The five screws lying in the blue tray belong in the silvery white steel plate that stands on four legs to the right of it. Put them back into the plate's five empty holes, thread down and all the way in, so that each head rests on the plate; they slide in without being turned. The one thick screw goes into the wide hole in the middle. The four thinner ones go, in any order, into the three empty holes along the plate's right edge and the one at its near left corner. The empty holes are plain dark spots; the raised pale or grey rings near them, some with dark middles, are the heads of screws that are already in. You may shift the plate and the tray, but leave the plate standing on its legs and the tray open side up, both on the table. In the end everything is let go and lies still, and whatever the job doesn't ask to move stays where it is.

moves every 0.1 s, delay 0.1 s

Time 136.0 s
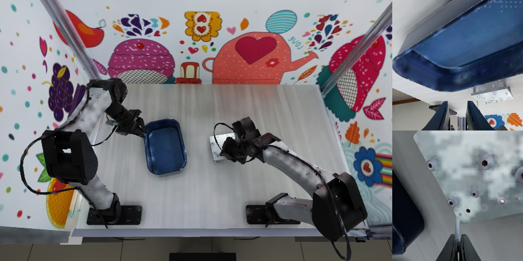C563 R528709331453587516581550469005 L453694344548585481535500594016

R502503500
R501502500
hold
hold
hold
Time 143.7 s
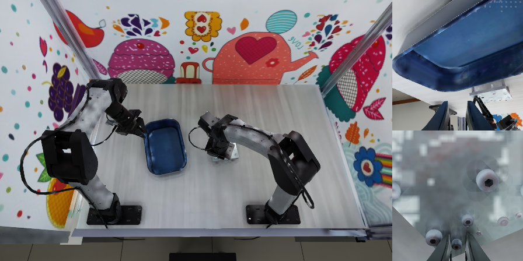C563 R524719332500600496594498465015 L453694344548585481535500594016

R504465504503501500540
R511449506506501503525
R521438506507501505507
R535438503507500505500
R544445503507499505500
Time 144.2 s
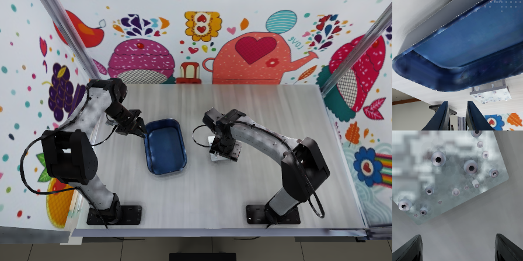C563 R532707328504600492593493464060 L453694344548585481535500594016

R539460502506498504500
R528472502506497503500
R520482501505496502500
R518486500504497501500
R517488499503498500500
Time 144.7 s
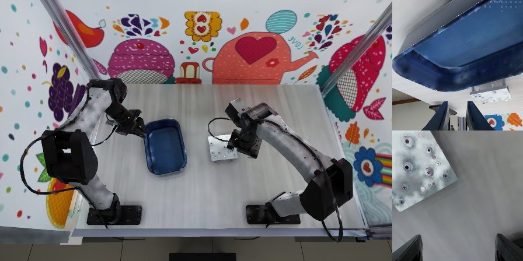C563 R544695328500600496593498463060 L453694344548585481535500594016

R514491498
R512492499
R512492498
R513492498
R514492498
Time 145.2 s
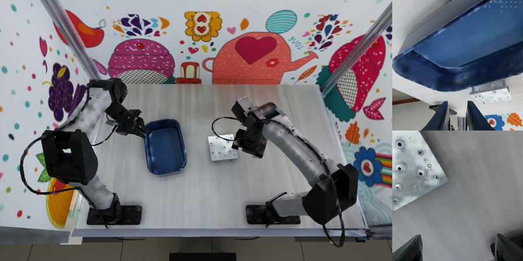C563 R548693327501600497593498464060 L453694344548585481535500594016

R513493498
R510494498
R507495499
R506495499
R506496499
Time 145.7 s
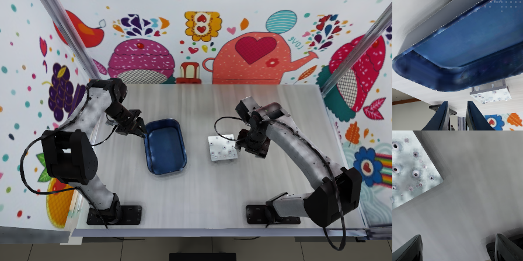C563 R550692327500600497594499465060 L453694344548585481535500594016

R505496499
R503498499
hold
hold
hold
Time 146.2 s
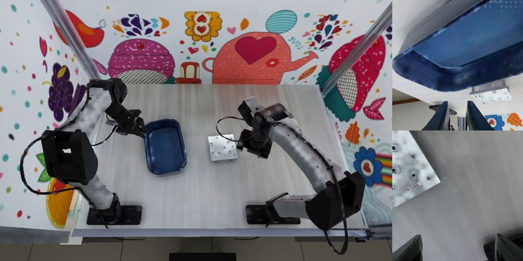C563 R551691327501600499594499465060 L453694344548585481535500594016

hold
hold
hold
hold
hold
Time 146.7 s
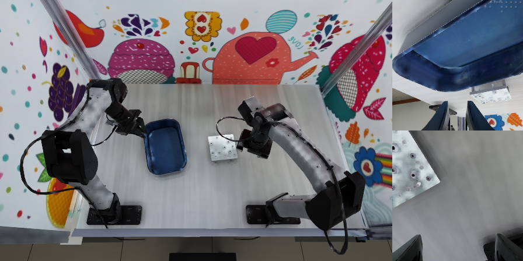C563 R551691326501600499594499465060 L453694344548585481535500594016

hold
hold
hold
hold
hold
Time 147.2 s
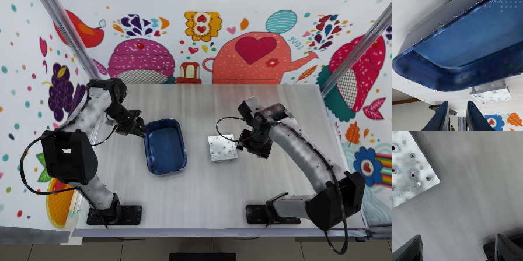C563 R551691326501600499594499465060 L453694344548585481535500594016

done
